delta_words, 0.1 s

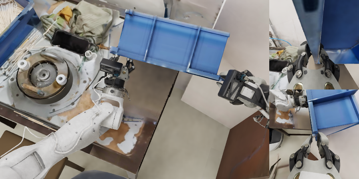R 240 668 292, -60 56 57, 41 -40 82, 15. L -30 807 478, 26 -29 92, 96 2 -27, 21. Camera 996, 0 93 37, 100 0 0

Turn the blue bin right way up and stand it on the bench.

R left 5 up 2 away 2 tipnear 1 ccw 1 tipleft 1 close 15 L left 6 up 6 near 3 tipleft 1 close 21
